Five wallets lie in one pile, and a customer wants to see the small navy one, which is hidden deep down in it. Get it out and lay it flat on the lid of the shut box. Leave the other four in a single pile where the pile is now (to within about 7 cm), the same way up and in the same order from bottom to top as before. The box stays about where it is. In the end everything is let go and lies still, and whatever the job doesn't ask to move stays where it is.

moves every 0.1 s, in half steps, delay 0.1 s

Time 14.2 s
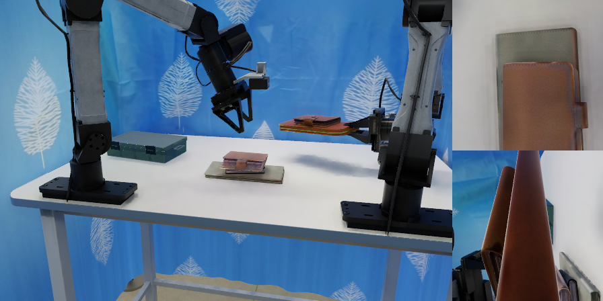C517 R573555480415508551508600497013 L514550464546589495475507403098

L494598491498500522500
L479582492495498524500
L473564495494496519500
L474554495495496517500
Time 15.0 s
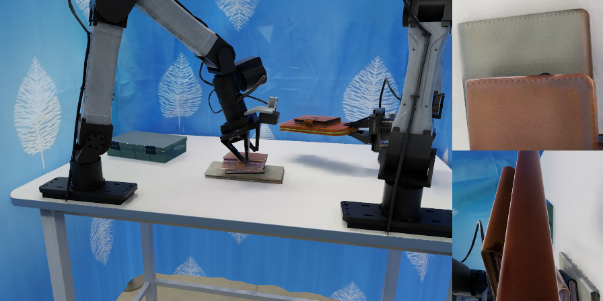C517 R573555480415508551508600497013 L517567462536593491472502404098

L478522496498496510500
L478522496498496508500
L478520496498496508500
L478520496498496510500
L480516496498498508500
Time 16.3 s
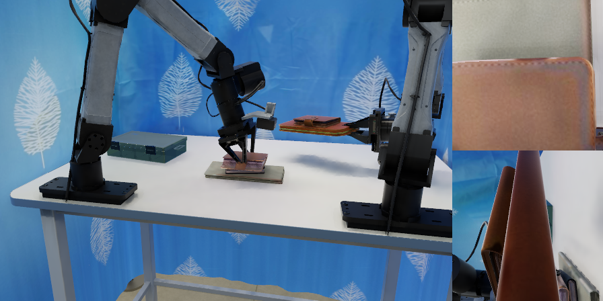C517 R573555480415509551508600496013 L514570462533594492473501404077

L500498500500500500480
L500498500500500500480
L502498500500500500480
L502498502
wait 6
L504498501
L504498501
hold
L504498503
L502498500
L504496501
L504488503503500496490
L506482503503500494490
L507460503507500487490
L511438506510500482490
L500418533513500476490
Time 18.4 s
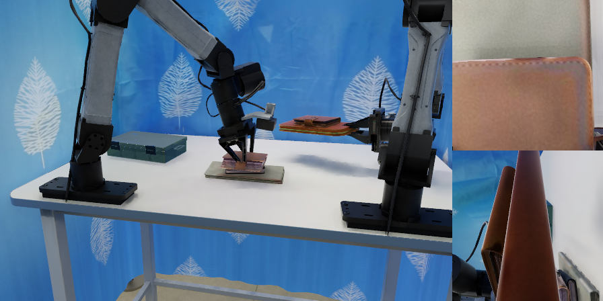C517 R573555480415509551508600496013 L514571461532594491473500404069

L488410559516500472490
L466438601516502481490
L450468631514504489490
L442488641513508494490
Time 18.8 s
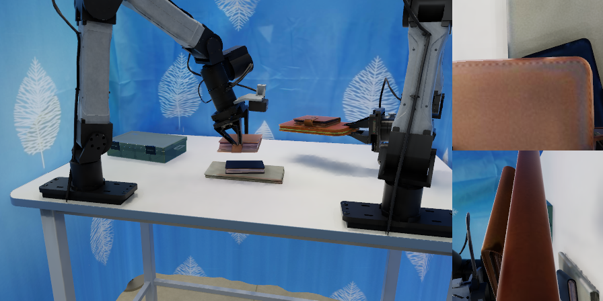C517 R573555480415509551508600496013 L510561473540591499478509403069

L443502638511514496490
L454526601504516501490
L468538571498518502490
L486544530493516503490
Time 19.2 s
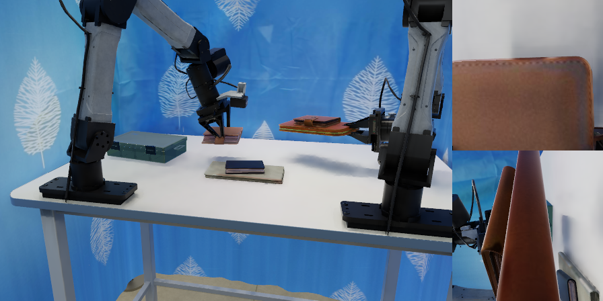C517 R573555480415509551508600496013 L500564496538592503480511403069

L497542506491514502490
L501530494492510500490
L505522495492506498490
L505512497494504497490
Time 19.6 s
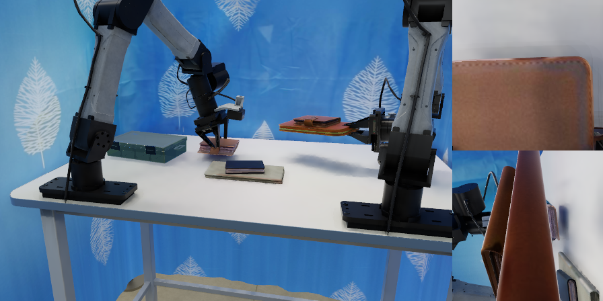C517 R573555480415509551508600496013 L497572498534594497475506403069

L504508499495504495490
L506500499497504495490
L506498501499504494490
L506494501499504494490
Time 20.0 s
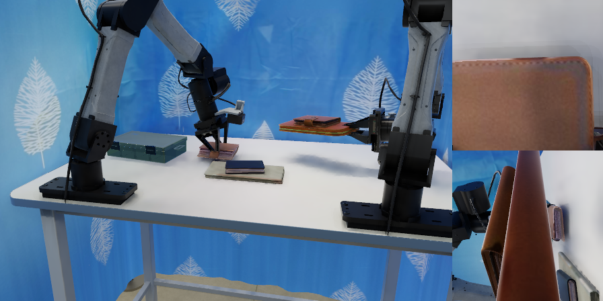C517 R573555480415509551508600496013 L497574497532595494474503403069

L506494501499504494490
L506494501499502494490
L506494501499502494490
L504494501
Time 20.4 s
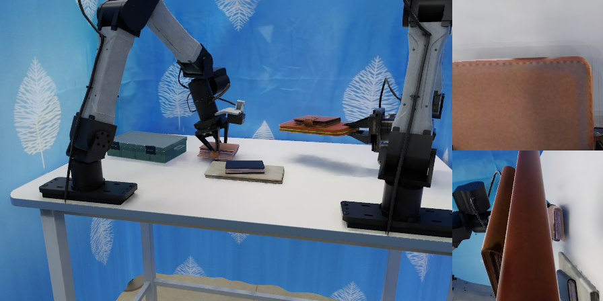C517 R573555480415509551508600496013 L497574497533594493474502404069

L502496500
L502496500
hold
hold
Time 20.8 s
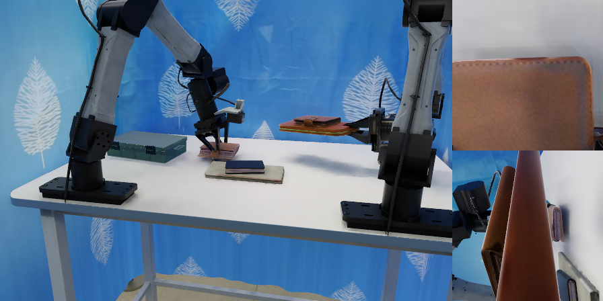C517 R573555480415509551508600496013 L498574497534594492473502404069

hold
L500502500
L498508500498500502490
L498512498
L496516497497500504490
L496516497497500504530
L496516497497500504530
L498512498497500504520
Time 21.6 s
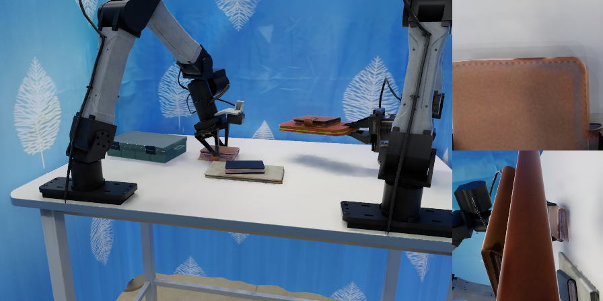C517 R573555480415509551508600496013 L498575497534594492473501404077

L498512498
L498510498
L498510498
L498502498500500502500
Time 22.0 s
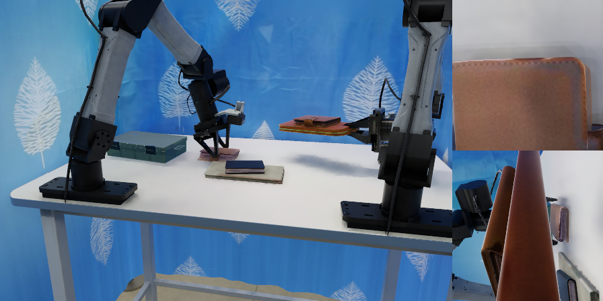C517 R573555480415509551508600496013 L498576497533594491473501404097

L500492500502500500500
L503474505507500495500
L505456507512500492500
L508418510521500486500
L512384513529500479500
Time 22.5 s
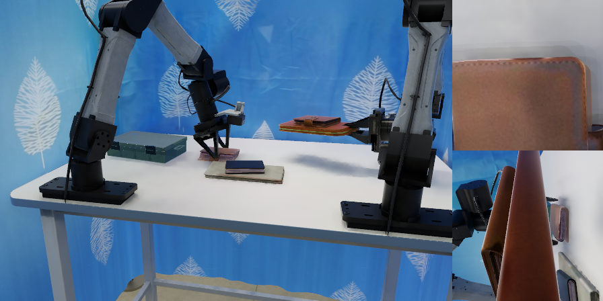C517 R573555480415509551508600496013 L498576497533594491473501404097

L517380465520490481500
L520396416509482487500
L520436365490472498494
L516464344478464506494
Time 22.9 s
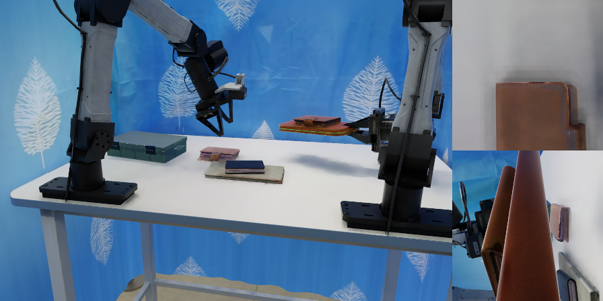C517 R573555480415509551508600496013 L502556492545589503476516404096

L505484360476460510494
L500490384478460508500
L495492424484464507500
L490494445488470508500
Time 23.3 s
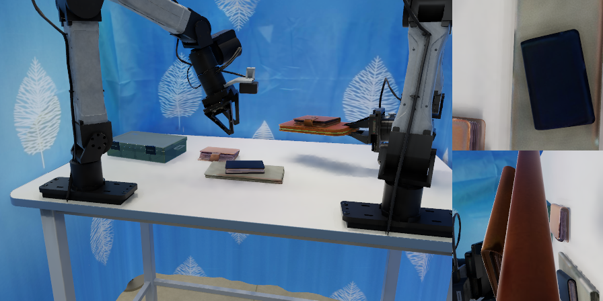C517 R573555480415509551508600496013 L506551469542591498486504401089

L485500471495476507500
L485502485499484504500
L483502495501488504500
L485502495502492502500
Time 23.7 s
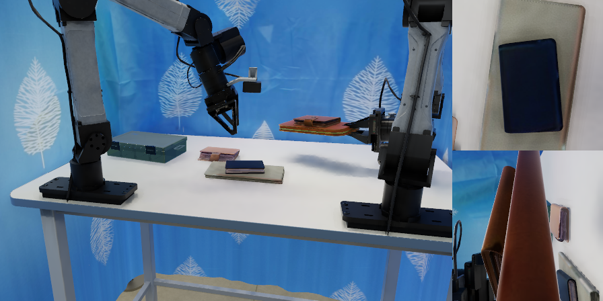C517 R573555480415509551508600496013 L507551465541591498495500400089

L487502495502494502500
L485502495
L491500496
L494500497
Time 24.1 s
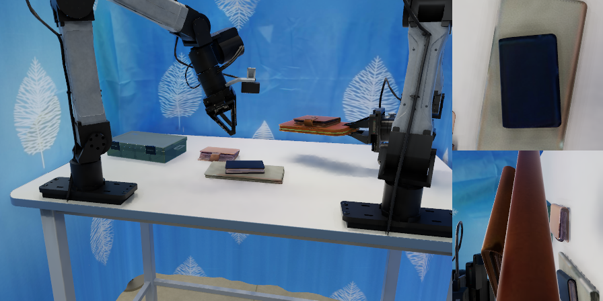C517 R573555480415509551508600496013 L505551465540592499497500400089

hold
hold
hold
hold
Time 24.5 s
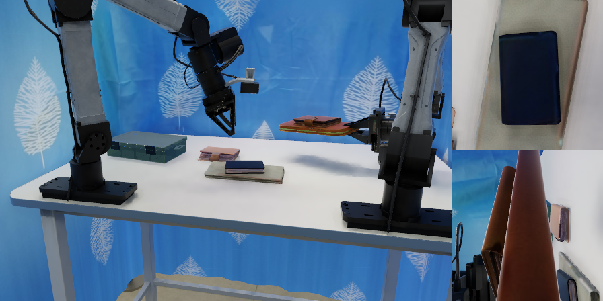C517 R573555480415509551508600496013 L505551464540592499498500400089

hold
L506510499
L515520499502500498500
L534544503505496497500
L550568504507494497500
L544592503501492504500
L531604500498490512500
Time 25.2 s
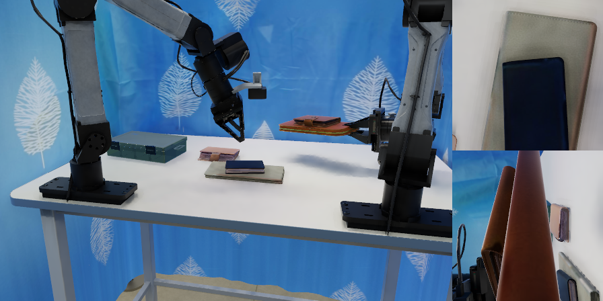C517 R573555480415509551508600496013 L512556464545589503498505400089

L510590500495492515500
L498574500495494517500
L494556501495496515500
L496546501496498511500
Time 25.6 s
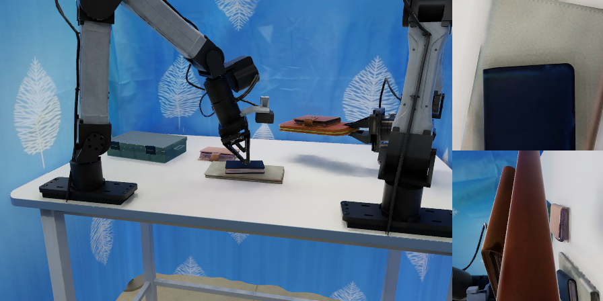C517 R573555480415509551508600496013 L513569463538592503501503400089

L498538502497498507500
L500532502497498507500
L500528502499498506500
L502522502
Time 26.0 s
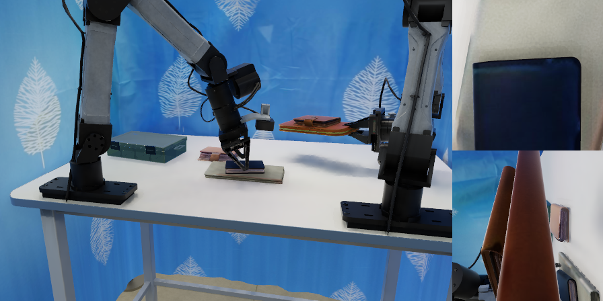C517 R573555480415509551508600496013 L513572463535594502501501400089

L502518502
L502518502
L502518502
L502518502
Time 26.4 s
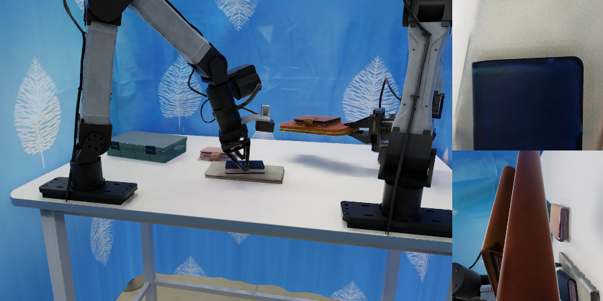C517 R573555480415509551508600496013 L513573463535594502502502400089

L500514502
L500508500
hold
hold
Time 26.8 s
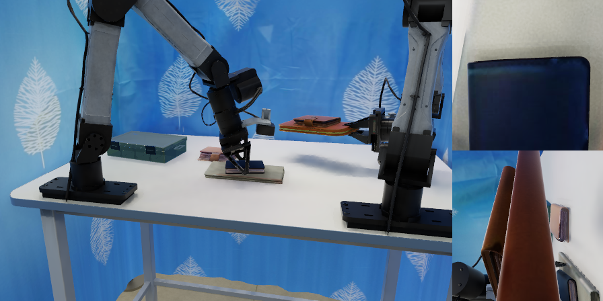C517 R573555480415509551508600496013 L513575464534594502502501400089

hold
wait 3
L500500500500500500460
L500500500500500500460
L500500500500500500471
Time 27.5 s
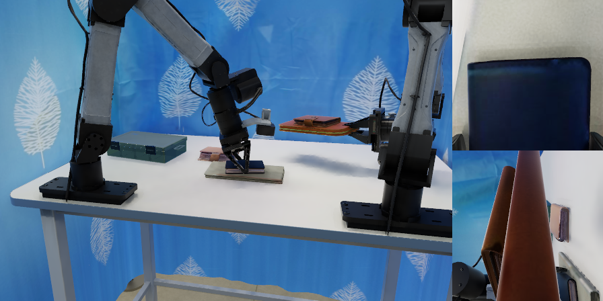C517 R573555480415509551508600496013 L513575464533594502502501400068

L500500500498500500482
L500500500500500500482
L500500500500500500482
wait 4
L502492500500500498490
L504484503501500496490
L507462503504500491490
L511440506507500483490
L494412521512500478490
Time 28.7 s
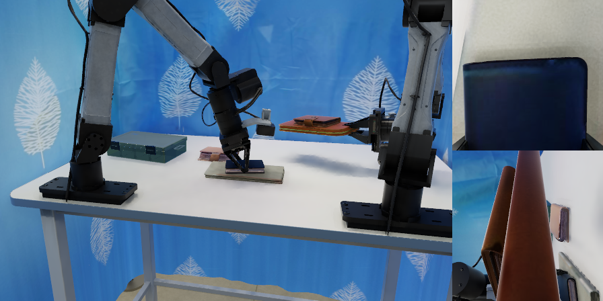C517 R573555480415509551508600496013 L513574464534594502502502400057

L472394537515500474490
L423414560515502485490
L385442577513504494490
L364462579512508502490
